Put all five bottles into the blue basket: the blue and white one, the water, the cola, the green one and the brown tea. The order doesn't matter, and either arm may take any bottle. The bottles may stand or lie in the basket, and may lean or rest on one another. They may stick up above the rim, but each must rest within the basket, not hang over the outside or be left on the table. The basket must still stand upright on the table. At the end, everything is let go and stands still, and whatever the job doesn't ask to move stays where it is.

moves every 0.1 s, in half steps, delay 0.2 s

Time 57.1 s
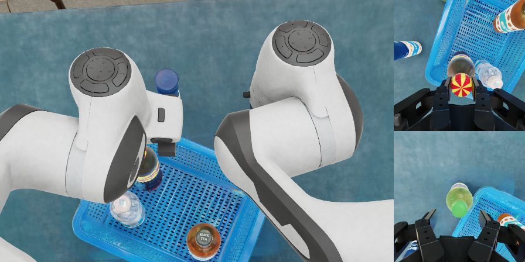C573 R530714317500600499504499400064e564604212 L473712306500600499497499400029e448603199

hold
hold
hold
hold
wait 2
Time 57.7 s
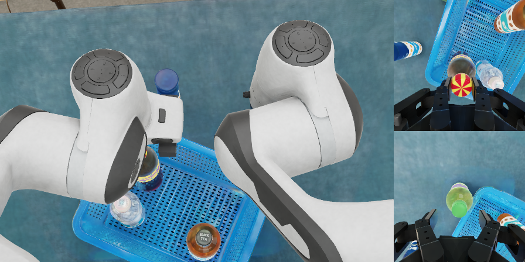C573 R530714317500600499504499400064e564604212 L473713306500600499497499400029e448603199

hold
R502510498 L498502500500500500527
R502520496 L498502500500500500527
R502536498 L500490500500500500527
R500544500 L500474502500500500519
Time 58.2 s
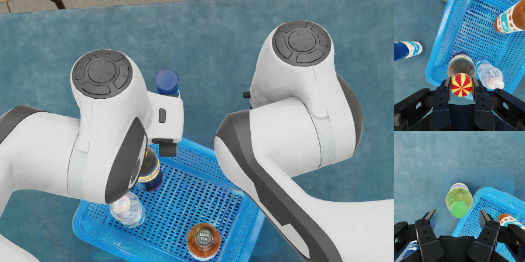C573 R530715316500600499504499400064e564604213 L473713306500600499497499400033e448603199

R500536502 L503448510500500500510
R500526500 L505436518
R500510500502500500460 L511454541500500500526
R502508500502500500460 L514480555498498500526
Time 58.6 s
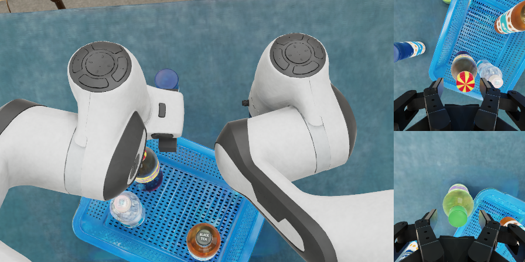C573 R530723316499600499504499400064e563605216 L474707308500600500497500400056e448603199

R502506500502500500460 L515508565498498500522
R502504500500500498460 L515514565498500502514
R500488502500500498460 L515514563500500502505
R500472502500500500470 L518518561
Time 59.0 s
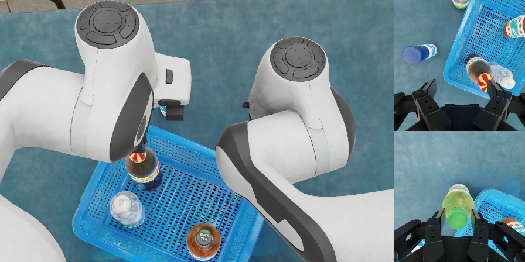C573 R530724316499600499504499400035e563605216 L477704319500600500498500400079e449604208

R500444504500500500472 L514520557
R502424502502500500472 L512520551
R502436502500500500472 L509512537
R502442502 L508514531
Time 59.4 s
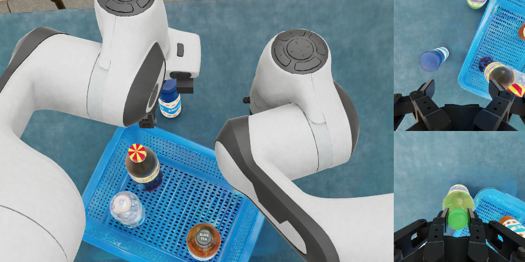C573 R530717316500600499505499400028e564604214 L480709331500600500498500400082e450607221

R502440502 L508516531
R500420502 L509520537
R500442498 L506512527
R498452496 L504510522
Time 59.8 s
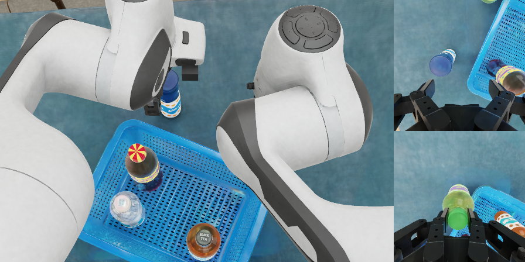C573 R530705317499600499505499400028e565604209 L482713338500600500498500400082e451609228

R498448498 L504510522
R496424496 L508520531
R486428477 L508526531
R477452462 L506522529
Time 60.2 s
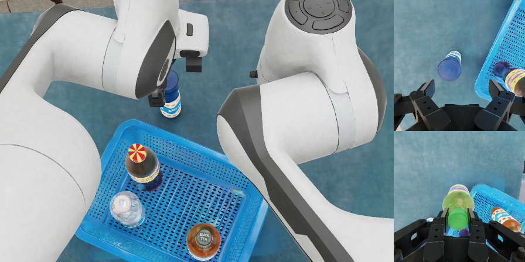C573 R530693316499600499505499400028e565603205 L483716343500600500498500400082e452612234

R466478449 L503516520
R464488445 L501514516
R466506443 L500506506
R466516445
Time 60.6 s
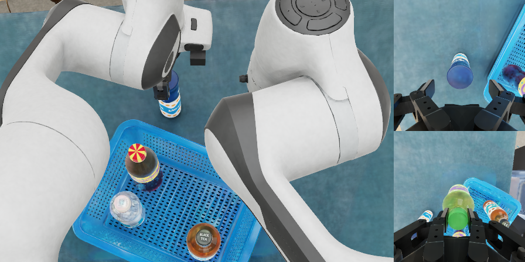C573 R524685308499600499505499400028e566603198 L485721348500600500498500400082e453616240

R467526451 L498494500
R469534454 L498496500
R475542462 L498496500
R478548468
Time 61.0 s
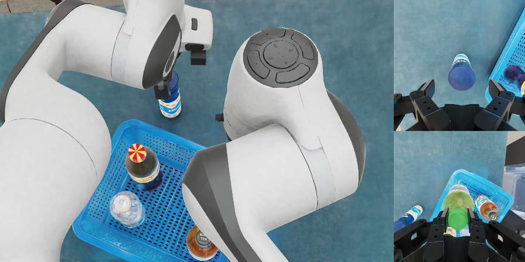C573 R517689297500600498505498400028e566603191 L485722348500600500498500400082e453616241

R484556477
R487560483
R493562491
R494562498
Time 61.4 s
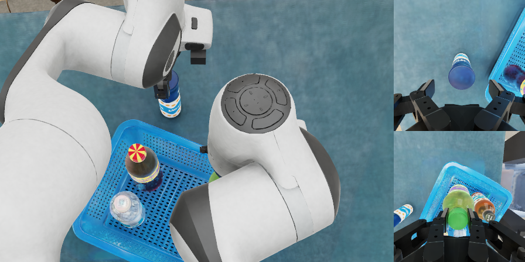C573 R513700290500600498505498400028e566603189 L485722348499600500498500400082e453616241

R498536500
R498530500
R498528502
R498536502
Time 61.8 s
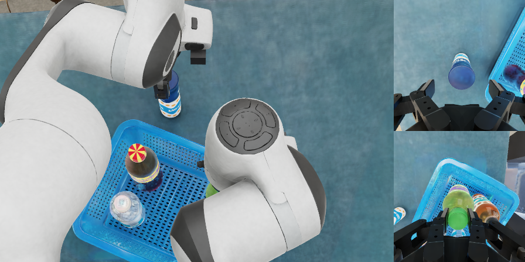C573 R512711289499600498505498400028e565603192 L485722348499600500498500400082e453616241

R500532502
R500518504
R500516504
R500514504
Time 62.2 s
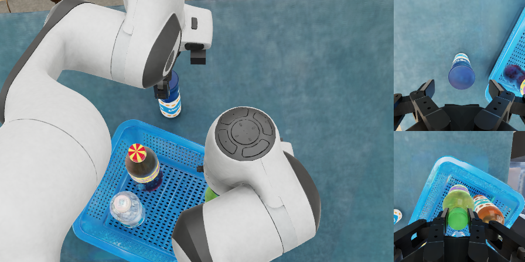C573 R512718289499600498505498400028e564603195 L485722348499600500498500400082e453616241

R500512504
R502508502
R500512502
R502508504
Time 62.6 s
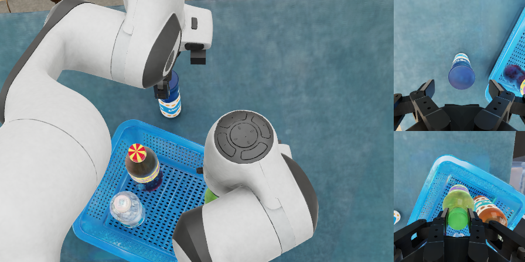C573 R512721289499600498505498400028e563603197 L485722348499600500498500400082e453616241

R500506504
R502504504
R500504502
R502504502
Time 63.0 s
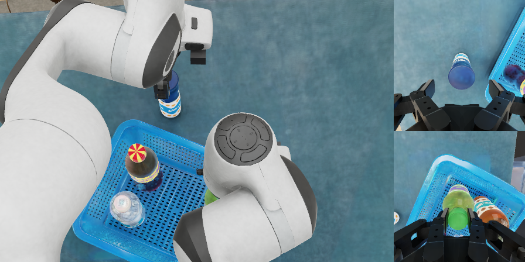C573 R512723289499600499505499400028e563603198 L485722348499600500498500400082e453616241

R502504502
R502504502
R502504502
R502504502
R502504500
R502504500
R502504500
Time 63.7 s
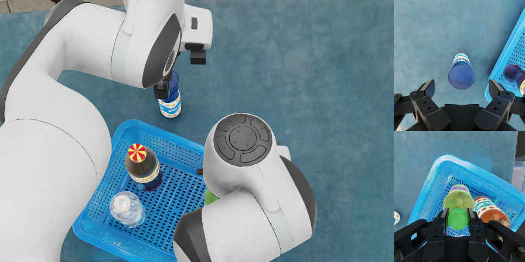C573 R512723289499600499505499400028e563603198 L485722348499600500498500400082e453616241

R502504500502500498528 L500510500
R502504500502500498528 L500518500
R502492500500500500528 L500536500
R502476500500500500520 L500548500
R508446501500500500510 L500548500
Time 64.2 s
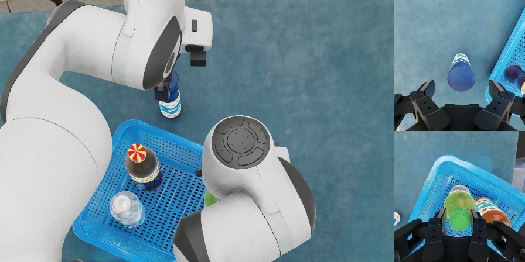C573 R512723289500600500505500400041e563603198 L485724348499600499498499400082e453617242

R516430497 L502542502
R536440501498498500529 L500526502
R552462502498498500529 L500520500
R562488505500498500529 L500512500500500500460
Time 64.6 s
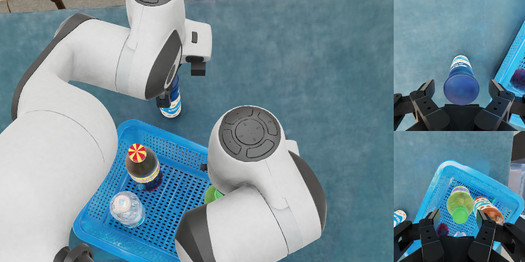C573 R515713290500600500505500400056e565603192 L485734348499600499498499400082e454619245

R564494503500498500521 L500506500500500500460
R564492501500498500511 L500502502500500500460
R566488503 L500500502502500500460
R564480503 L500486500502500500460
